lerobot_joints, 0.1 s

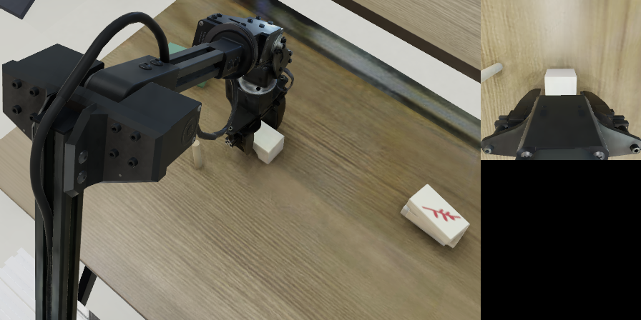R joints 12 25 9 1 54 -78, 351 77 27, 1 0 -100, 100 -3 1, 40. Camera 34 -156 617, 40 32 -86, 63 -78 0
{"j1.pos": 11.9, "j2.pos": 24.9, "j3.pos": 9.4, "j4.pos": 1.2, "j5.pos": 54.2, "j6.pos": -77.7, "grip.pos": 78}

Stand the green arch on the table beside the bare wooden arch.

{"j1.pos": 12.0, "j2.pos": 24.7, "j3.pos": 9.3, "j4.pos": 1.2, "j5.pos": 54.5, "j6.pos": -77.7, "grip.pos": 80}
